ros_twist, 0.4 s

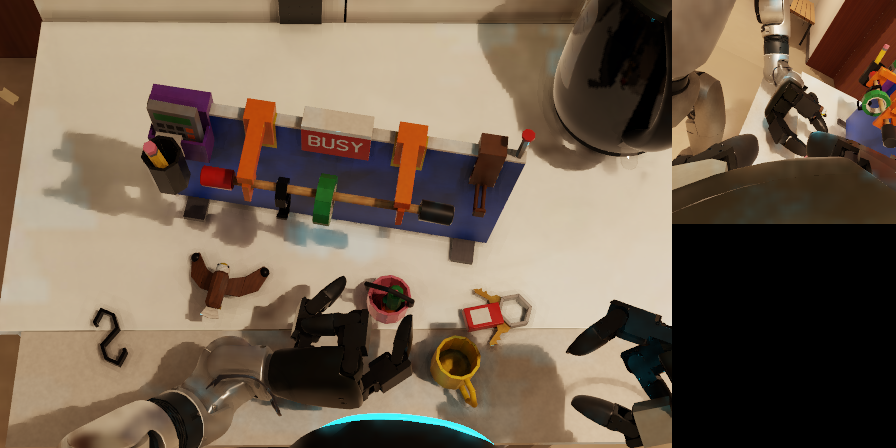R 201 -169 189, -7 94 -32, 87 21 44, 34, tips -30 62 127, -28 105 123, -56 44 54. L 281 -2 66, 91 -41 -10, -41 -91 -1, 65, tips 10 47 133, 8 121 137, 43 41 59. Camera 16 30 871, 40 2 -92, 10 -100 2

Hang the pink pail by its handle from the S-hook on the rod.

right_twist: {linear: {x: 0.001, y: 0.000, z: 0.002}, angular: {x: 0.01, y: -0.01, z: 0.00}}
right_gripper: {position: 0.031}
right_thumb: {thumb_x: 0.000, thumb_y: 0.000, thumb_z: 0.000}
right_index: {index_x: 0.000, index_y: 0.000, index_z: 0.000}
right_middle: {middle_x: 0.000, middle_y: 0.000, middle_z: 0.000}
left_twist: {linear: {x: 0.001, y: 0.002, z: 0.000}, angular: {x: -0.01, y: 0.01, z: 0.00}}
left_gripper: {position: 0.072}
left_thumb: {thumb_x: 0.000, thumb_y: 0.000, thumb_z: 0.000}
left_index: {index_x: 0.000, index_y: 0.000, index_z: 0.000}
left_middle: {middle_x: 0.000, middle_y: 0.000, middle_z: 0.000}
